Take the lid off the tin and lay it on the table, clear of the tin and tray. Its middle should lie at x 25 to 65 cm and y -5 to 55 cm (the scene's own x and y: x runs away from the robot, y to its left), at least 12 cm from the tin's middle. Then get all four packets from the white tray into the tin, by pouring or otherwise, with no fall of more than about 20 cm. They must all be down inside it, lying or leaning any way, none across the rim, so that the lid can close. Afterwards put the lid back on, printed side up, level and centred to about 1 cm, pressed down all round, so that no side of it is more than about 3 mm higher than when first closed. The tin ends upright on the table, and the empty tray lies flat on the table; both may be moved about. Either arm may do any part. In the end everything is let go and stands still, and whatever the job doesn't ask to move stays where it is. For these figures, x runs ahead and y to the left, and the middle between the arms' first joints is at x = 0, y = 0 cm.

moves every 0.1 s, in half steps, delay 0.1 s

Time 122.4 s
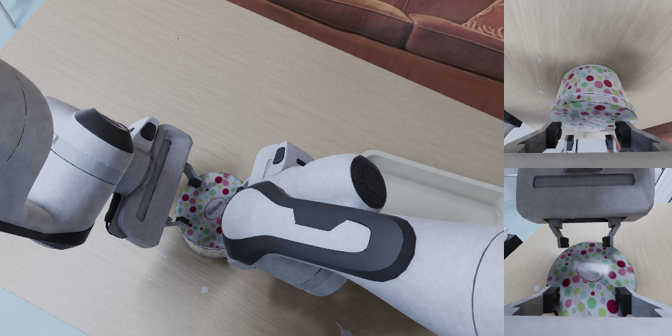C564 R491696325440578516526500597067e564583241 L475695328570570483524500597066e434560273

R557394484501498502507 L446388521500502496510
R545436477 L459420512
R518478473 L479458495
R497496472 L494486483495506498500
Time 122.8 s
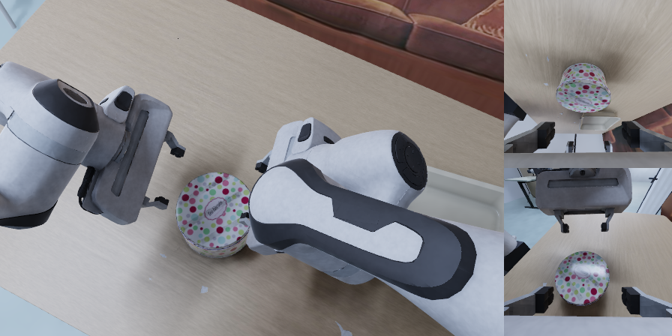C564 R499681326439577518526498596078e567577231 L469681333571569485523497597079e429557263

R491498478 L496496484493506499500
R494496480 L496496488493506499500
R497494486 L497496490494506501500
R497494486 L495494491494506501500
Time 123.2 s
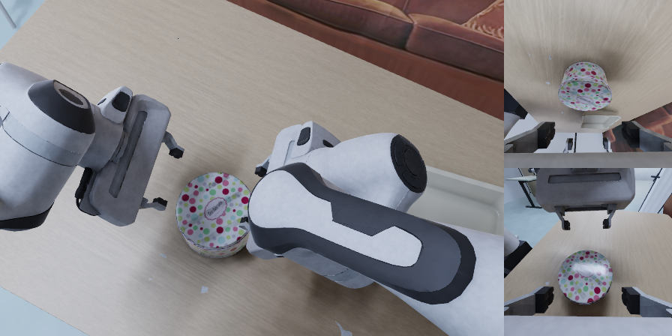C564 R498682325439577517526499597078e567576230 L468681332571569485523497597078e428556262

R497494486 L496494493496506500500
R497494486 L496494493496504500500
R498494487 L496494493496504500500
R498492487 L496494493496504500500
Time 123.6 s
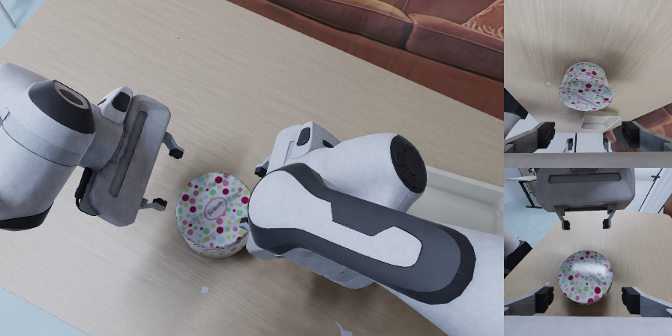C564 R498682325439577517526499597078e567576230 L468681332571569485524498597078e428556262

R498494487 L496494493496504500500
R501494488 L496494493496504500500
R501496488 L497494495496504500500
R502496490 L498494496
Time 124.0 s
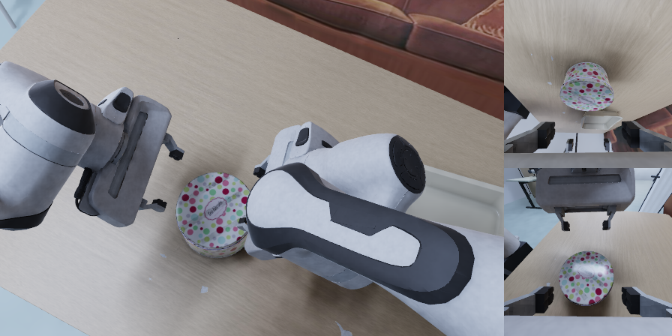C564 R498682324439577517526499597078e566576230 L468681331570569483525499597078e428556262

R502496490 L497494499
R502494490 L498494501
R502494490 L501494502
R502494490 L501496502
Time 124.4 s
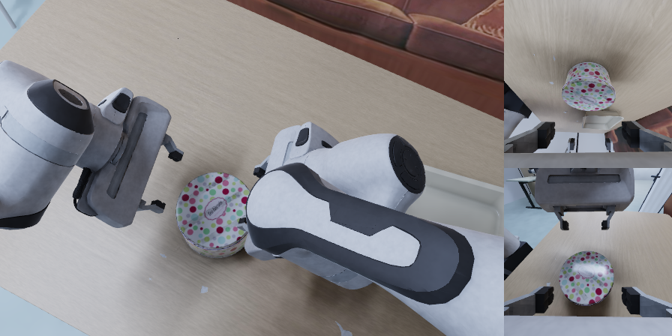C564 R498682324439577517526499597078e566576230 L468680331570569482525500597078e428556262

R502496490 L501496502
R502496490 L501496502
R503496492 L501496502
R503496492 L501496502
R503496492 L499496503
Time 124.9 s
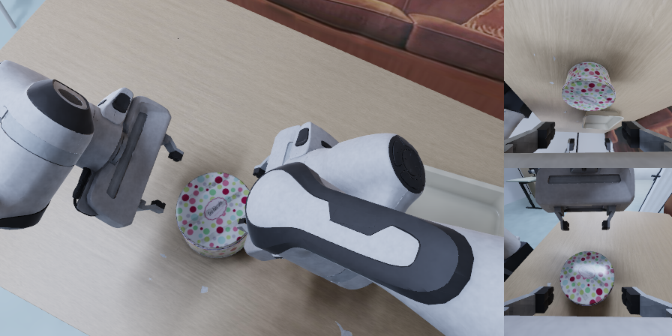C564 R498681324439577517526500597078e566576230 L468680331570569482525500597078e428556262

R503496492 L499496503
R503498492
R503498492
R504498494
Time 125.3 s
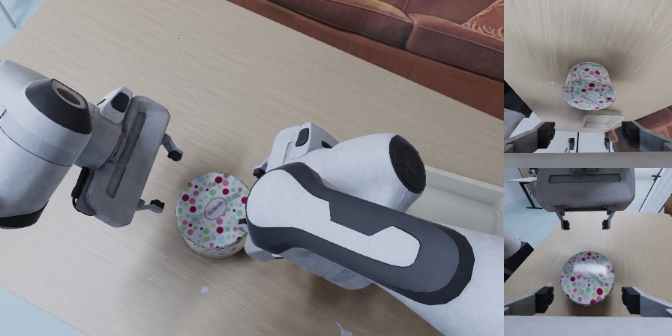C564 R498681324439577517526500597078e566575230 L468680331570569482525500597078e428556262

R502498495
R502498495
R501498497
R501498497
R503498496
R501498497
R501498497
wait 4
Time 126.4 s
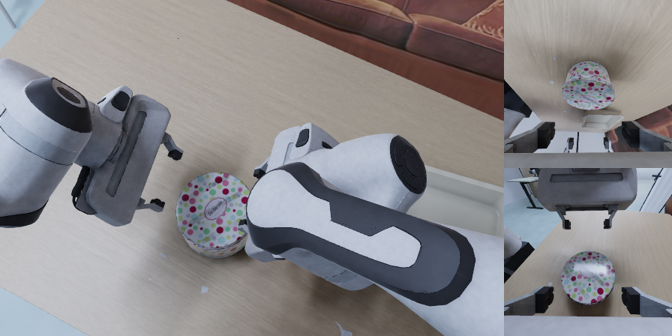C564 R498681323439577516525500597078e566575229 L468680331570569482525500597078e428556261

hold
hold
hold
hold
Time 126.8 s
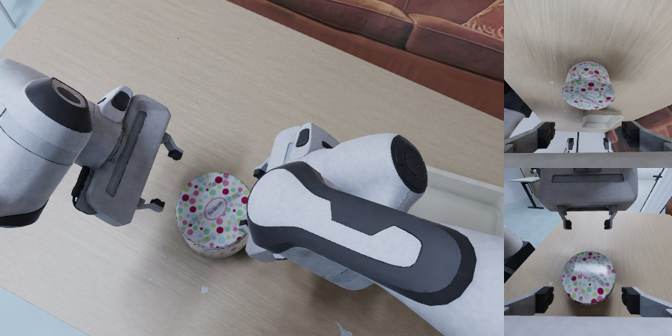C564 R498681323439577516525500597078e566575229 L468680331570569482525500597078e428556261

done
